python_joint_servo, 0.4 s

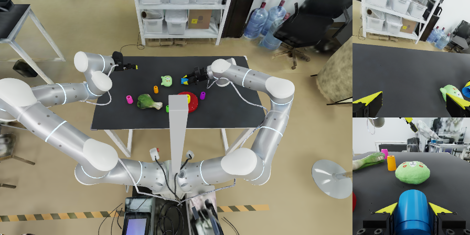R joints -15 -57 22 81 4 46 -94, 701 -103 26, -2 91 -42, 100 3 1, 41. L joints 17 -27 -4 114 14 85 25, 690 277 169, 57 -49 -66, -32 -87 38, 85. Camera -182 -13 1023, 49 -2 -87, -1 -100 1
right.servo_j([-0.255, -0.999, 0.378, 1.419, 0.067, 0.800, -1.641])
right.gripper.move(0.041)
left.servo_j([0.289, -0.477, -0.071, 1.987, 0.249, 1.485, 0.436])
left.gripper.move(0.085)

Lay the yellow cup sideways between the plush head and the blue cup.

right.servo_j([-0.252, -0.997, 0.375, 1.423, 0.066, 0.801, -1.632])
right.gripper.move(0.062)
